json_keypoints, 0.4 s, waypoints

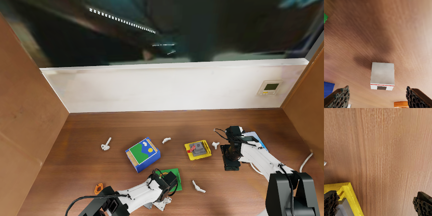R 319 -242 87, 17 0 -99, -99 0 -17, 74. L 176 184 39, 24 43 -87, -90 44 -3, 54. Camera -49 68 882, 69 2 -72, 0 -100 -3
{"right": {"points": [299.0, -242.4, 205.3, 365.5, -242.1, 95.0, 273.4, -241.8, 79.1]}, "left": {"points": [146.6, 132.1, 142.8, 142.4, 200.3, 37.5, 208.7, 168.0, 39.7]}}

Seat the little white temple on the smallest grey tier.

{"right": {"points": [299.0, -242.3, 205.3, 365.5, -242.1, 94.9, 273.3, -241.8, 79.1]}, "left": {"points": [148.8, 136.6, 123.5, 141.8, 207.4, 20.1, 208.0, 175.0, 19.7]}}
